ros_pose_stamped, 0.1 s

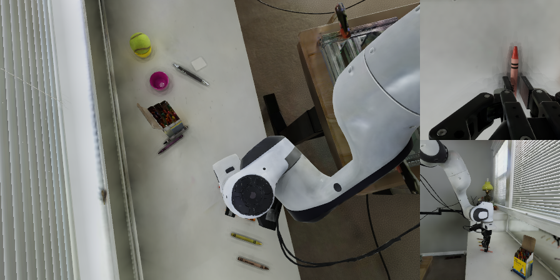R 512 185 14, 0 0 -100, 52 85 0, 16. Camera 578 153 800, -4 -17 -98, -97 25 0
pose: {position: {x: 0.5124, y: 0.1853, z: 0.0139}, orientation: {x: 0.273, y: 0.962, z: -0.001, w: 0.000}}
gripper: {position: 0.0164}

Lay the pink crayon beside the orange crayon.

pose: {position: {x: 0.5118, y: 0.1850, z: 0.0168}, orientation: {x: 0.272, y: 0.962, z: -0.001, w: 0.000}}
gripper: {position: 0.0242}
